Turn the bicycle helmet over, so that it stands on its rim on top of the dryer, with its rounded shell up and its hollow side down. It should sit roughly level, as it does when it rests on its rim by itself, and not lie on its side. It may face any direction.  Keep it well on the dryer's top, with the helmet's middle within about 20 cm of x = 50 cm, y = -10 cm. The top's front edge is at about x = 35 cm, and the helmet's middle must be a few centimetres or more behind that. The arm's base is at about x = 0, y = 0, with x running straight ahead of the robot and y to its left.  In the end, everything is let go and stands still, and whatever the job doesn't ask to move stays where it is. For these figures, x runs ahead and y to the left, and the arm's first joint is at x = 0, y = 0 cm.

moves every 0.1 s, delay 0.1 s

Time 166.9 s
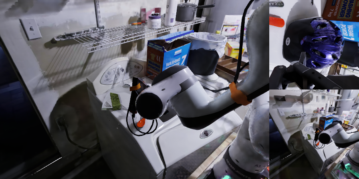C534 R531602395526548584514412546088e606499311

hold
hold
hold
hold
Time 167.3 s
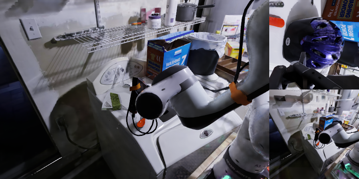C534 R531602395526548584514412546088e606499311

hold
hold
hold
hold
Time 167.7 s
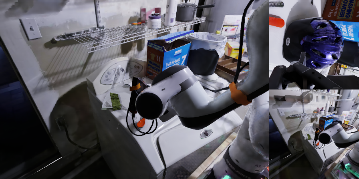C534 R531602395526548584514412546088e606499311

hold
hold
hold
hold
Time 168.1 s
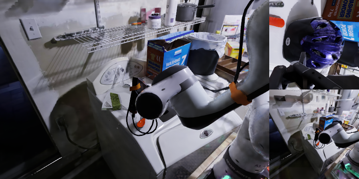C534 R531602395526548584514412546088e606499311

done
